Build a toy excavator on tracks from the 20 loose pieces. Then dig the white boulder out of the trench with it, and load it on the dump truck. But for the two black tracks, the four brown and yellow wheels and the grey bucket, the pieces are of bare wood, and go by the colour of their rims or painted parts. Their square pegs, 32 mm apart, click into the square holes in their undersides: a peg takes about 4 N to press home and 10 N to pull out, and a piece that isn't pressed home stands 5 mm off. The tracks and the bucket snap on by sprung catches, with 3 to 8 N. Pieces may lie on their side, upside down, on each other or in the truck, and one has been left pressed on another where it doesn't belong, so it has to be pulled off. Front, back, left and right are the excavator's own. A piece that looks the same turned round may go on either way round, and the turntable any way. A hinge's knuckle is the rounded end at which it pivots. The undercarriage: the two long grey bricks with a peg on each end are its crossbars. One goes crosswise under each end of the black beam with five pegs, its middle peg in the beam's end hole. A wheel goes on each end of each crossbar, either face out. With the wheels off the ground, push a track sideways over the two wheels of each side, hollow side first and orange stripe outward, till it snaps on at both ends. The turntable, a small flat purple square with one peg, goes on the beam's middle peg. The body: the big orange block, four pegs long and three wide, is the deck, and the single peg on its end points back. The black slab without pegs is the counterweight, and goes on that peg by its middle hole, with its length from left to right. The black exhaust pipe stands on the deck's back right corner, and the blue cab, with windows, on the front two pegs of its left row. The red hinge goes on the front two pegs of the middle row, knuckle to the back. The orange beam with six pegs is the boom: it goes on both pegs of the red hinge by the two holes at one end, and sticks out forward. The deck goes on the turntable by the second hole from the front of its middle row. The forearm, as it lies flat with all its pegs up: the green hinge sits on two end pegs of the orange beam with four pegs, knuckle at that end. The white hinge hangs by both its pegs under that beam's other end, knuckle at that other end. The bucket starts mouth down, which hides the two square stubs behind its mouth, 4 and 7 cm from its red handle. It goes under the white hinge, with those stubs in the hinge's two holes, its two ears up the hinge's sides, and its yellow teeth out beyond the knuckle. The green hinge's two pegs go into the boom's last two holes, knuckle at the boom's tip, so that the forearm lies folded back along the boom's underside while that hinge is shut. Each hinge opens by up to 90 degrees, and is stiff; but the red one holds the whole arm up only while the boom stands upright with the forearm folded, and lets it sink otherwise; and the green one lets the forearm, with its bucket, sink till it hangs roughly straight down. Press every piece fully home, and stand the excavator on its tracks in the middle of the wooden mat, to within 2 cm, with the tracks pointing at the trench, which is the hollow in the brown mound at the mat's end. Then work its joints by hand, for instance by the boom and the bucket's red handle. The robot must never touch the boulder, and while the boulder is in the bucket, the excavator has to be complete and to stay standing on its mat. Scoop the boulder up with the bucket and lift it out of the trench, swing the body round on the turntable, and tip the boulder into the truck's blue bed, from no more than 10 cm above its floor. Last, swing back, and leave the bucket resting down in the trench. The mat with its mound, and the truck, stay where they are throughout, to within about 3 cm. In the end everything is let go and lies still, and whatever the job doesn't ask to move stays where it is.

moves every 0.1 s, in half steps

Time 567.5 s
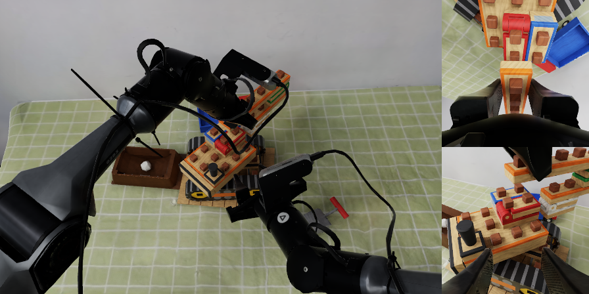C557 R507641325465540584592500539045 L502633353535587534427502569031

L494510501504498494490
L495496503507498492490
L497482504509498491490
L498478505509498491490
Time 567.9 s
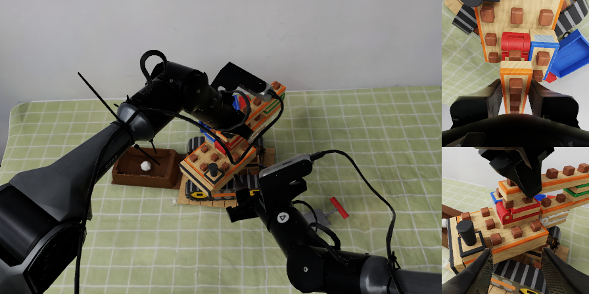C557 R507641325465540584592500539045 L501638351534588533427502569031

L497480504509498491490
L496484502509498491490
L496484502507498492490
L501480506507498492490
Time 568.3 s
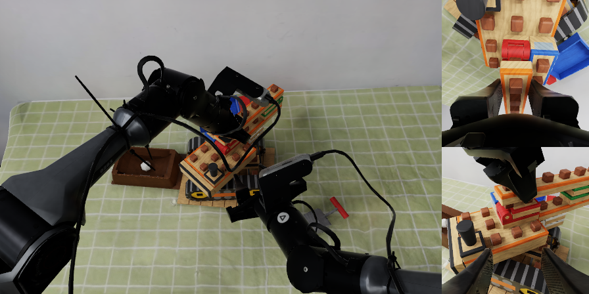C557 R507641325465540584592500539045 L500639350534588534427502569031

L502478508507498492490
L502478508507500492490
L502478508507500492490
L502478510506498495490
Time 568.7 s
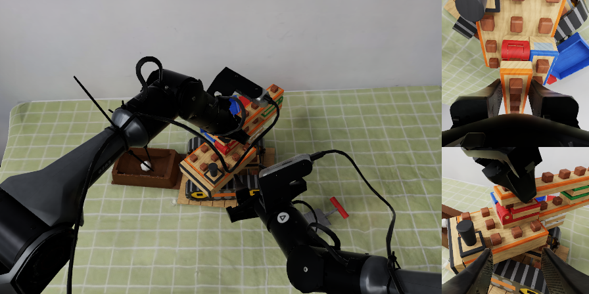C557 R507641325465540584592500539045 L500639350535587534428502569031

L502478510506498495490
L503478507506498495490
L503480507506498495490
L503486505
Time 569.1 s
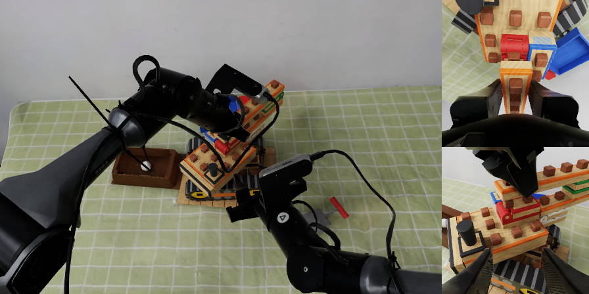C557 R507641325465540584592500539045 L500637351536586536428502569031

L502494504
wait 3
L498504496500502500490
L496510491500504500490
L496510491
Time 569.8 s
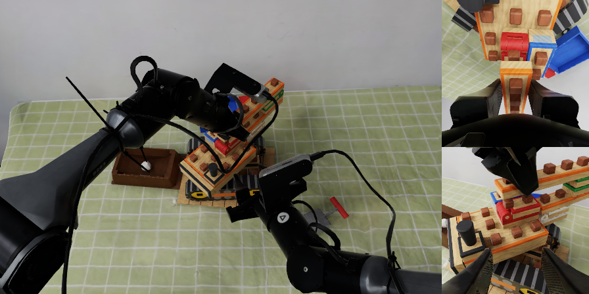C557 R507641325465540584592500539045 L500637351537585537427502568031

L497512493501506502490
L497512495
L498510496
L498506496
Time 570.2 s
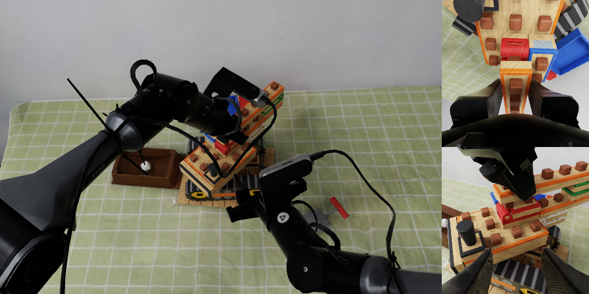C557 R507641325465540584592500539045 L499638350538585536428502570031

L498504496
L498504496
L499504498
hold
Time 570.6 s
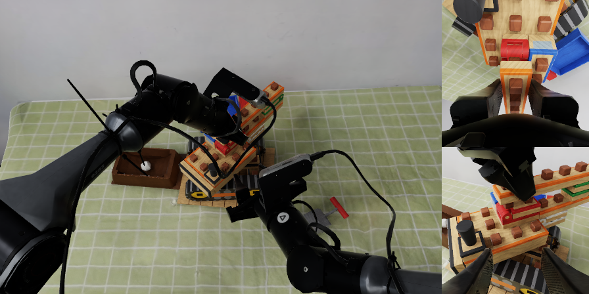C557 R507641325465540584592500539045 L499638350538585536429502570031

hold
hold
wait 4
L502500499500502504490
L503500496501502506490
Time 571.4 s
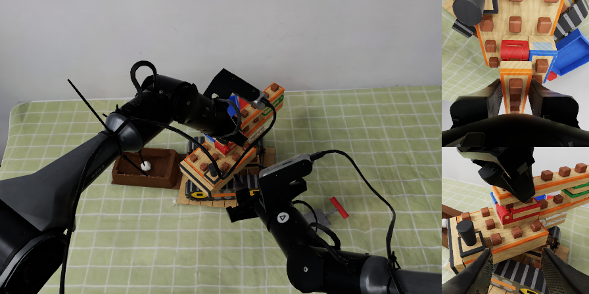C557 R507641325465540584592500539045 L499639350538585536429501570031

L503502496501502506490
L502508499
L504510498
L503512496
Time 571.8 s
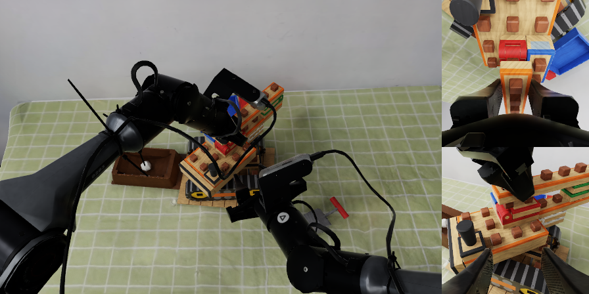C557 R507641325465540584592500539045 L499638350537585537429500571031

L504514498
L504516498
L504514498
L503514496
L504514498
L504514498
L504512498
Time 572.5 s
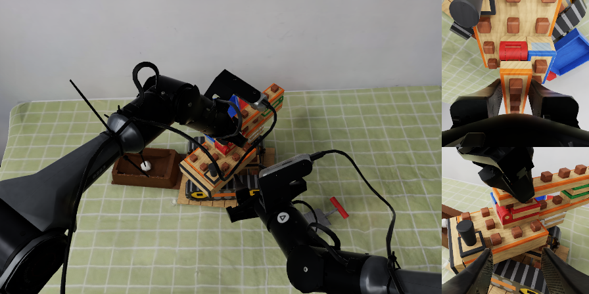C557 R507641325465540584592500539045 L499639350536586537430499571031

L502510499
L502510499
L502508499
L502508499
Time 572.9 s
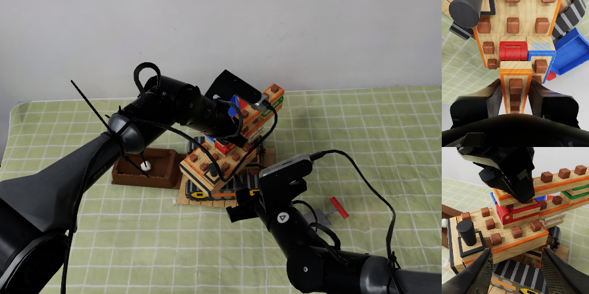C557 R507641325465540584592500539045 L499639350536586537430499571031

L502508499
L502508499
L502506499
L501506497
L499506498
L499506498
L499504498
L499504498
L499504498
L499504498
L499504498
L499504498
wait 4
L499498498
L500490500
L500484500
L502476499
L499476498
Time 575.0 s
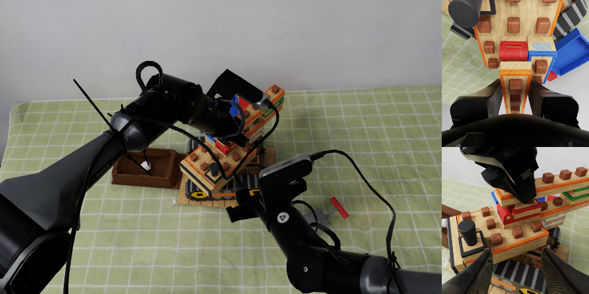C557 R507641325465540584592500539045 L500639350536586536430499571031

L499474498
L499476498
L498478501
L498478501
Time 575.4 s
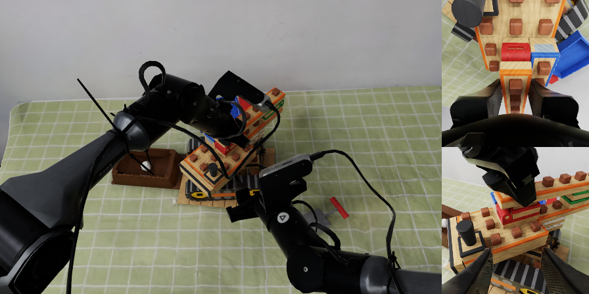C557 R507641325465540584592500539045 L500640350535587535430499571031

L498478501
L498480501
L498482501
L496482502
L496480502
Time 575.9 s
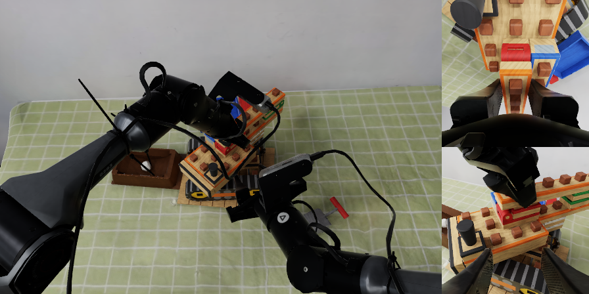C557 R507641325465540584592500539045 L500641350535587535430499571031

L496480502
L496480502
L496480502
L496480502
L498482501
L498484501
L498486501
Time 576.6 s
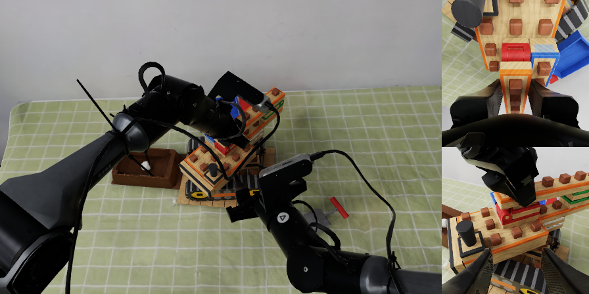C557 R507641325465540584592500539045 L500640349535587535430499571031

L498486501
L499488503
L499492503
L501496502
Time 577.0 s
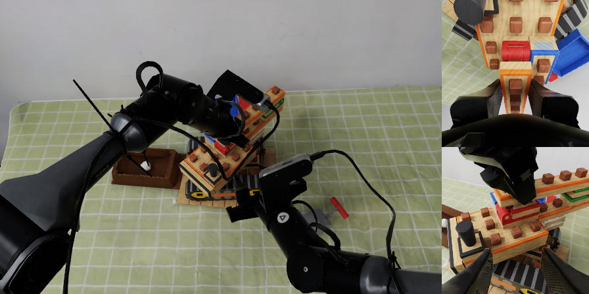C557 R507641325465540584592500539045 L500639349535586536430499571031

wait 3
L501498502504500498490
L502498504505500496490
L502498504505500496490
L502502504
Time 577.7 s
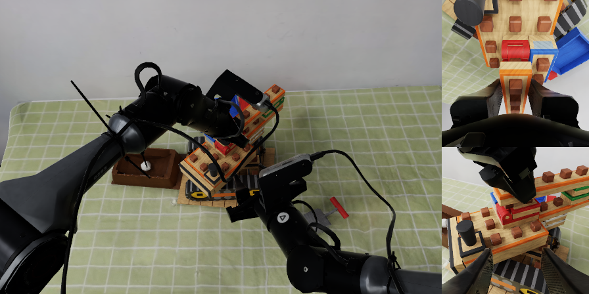C557 R507641325465540584592500539045 L500639349536586537430498571031

L501504502
L503506501
L503508501
L504508503
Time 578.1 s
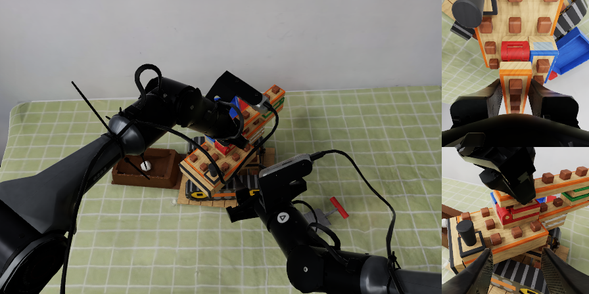C557 R507641325465540584592500539045 L500639349536585538430498571031

L503506501
L503506501
L503506501
L501506502
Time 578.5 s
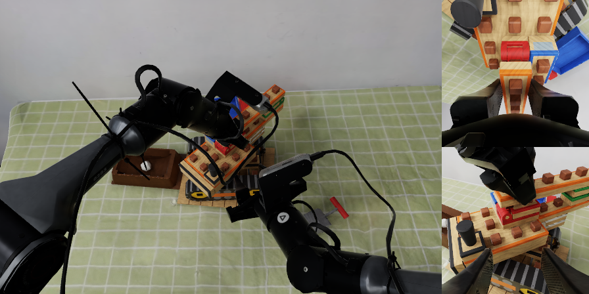C557 R507641325465540584592500539045 L500639349537585538430498571031

L503506501
L501504502
hold
hold
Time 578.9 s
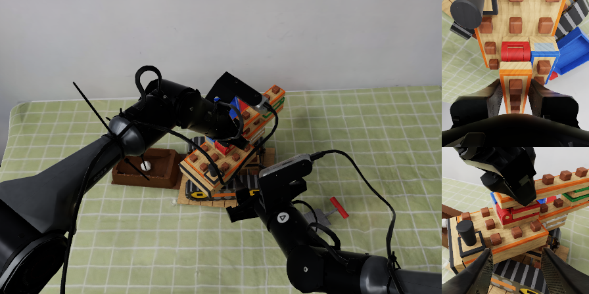C557 R507641325465540584592500539045 L500640349537585538430499571031

hold
L499508498
L498514496499500503490
L494530492494500505490
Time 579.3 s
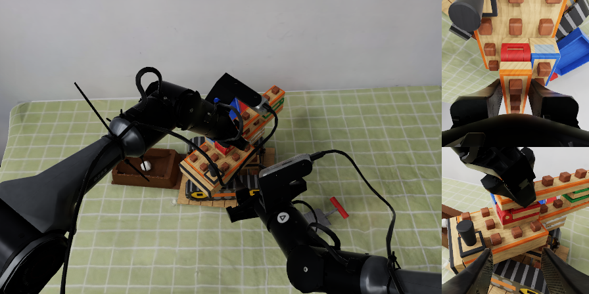C557 R507641325465540584592500539045 L500640350537585538430499571031

L492540488488502508490
L491548485487502510490
L489556481485502511490
L486562480484500512490
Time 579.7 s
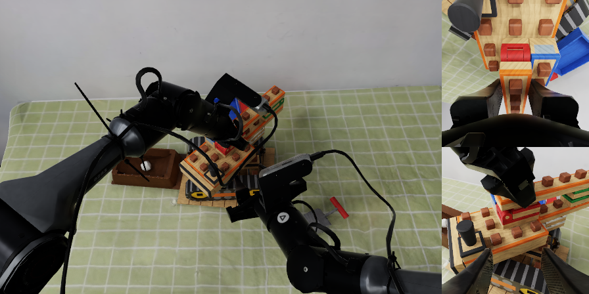C557 R507641325465540584592500539045 L500641350537585538430499571031

L485566478482502513490
L484570475480502514490
L483576473478502515490
L482580471478502515490
L479584470477500517490
L479584470477500517490
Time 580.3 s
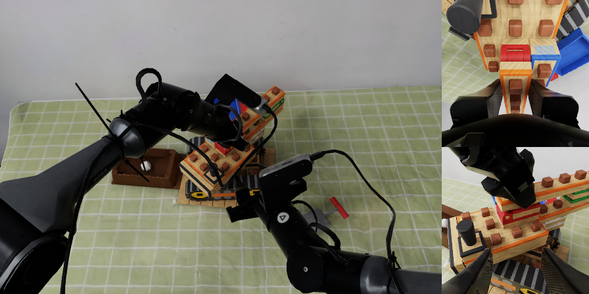C557 R507641325465540584592500539045 L500641350538584538430499571031

L479582470477502517490
L479582470477502517490
L479582470477502517490
L479582470477502517490
L479582470477502517490
L479580470477502517490
L479580470477500517490
L479580470477500517490
L479582470477502517490
L478580471477502517490
L477582469477502517490
L478586468477502517490
L478584468477502517490
L478582468477502517490
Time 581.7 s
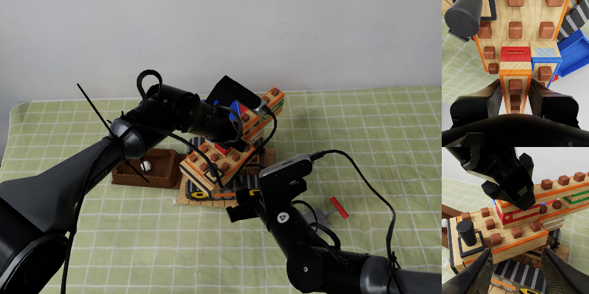C557 R507641325465540584592500539045 L500642350538584538430499571031

L478582468477502517490
L478578468477502517490
L478578468477502517490
L478580468477502517490
L478580468477502517490
L478580468477502517490
L478580468477502517490
L478578468477502517490
L487542482487500510490
L498504496497500504490
L500498500499500503490
L501490502501500502490
L499492503
L499494503
L499494503
L500494500
L500494500
L499494503
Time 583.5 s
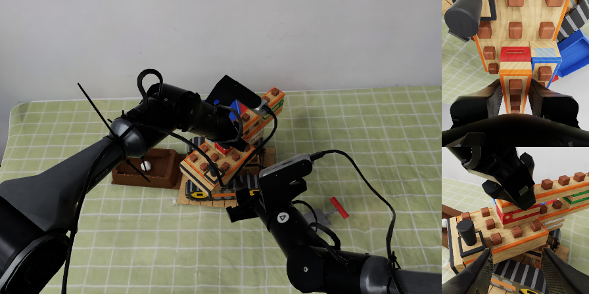C557 R507641325465540584592500539045 L500642350537585538430499571031

L498494501
L500494500
L500494500
L500496500
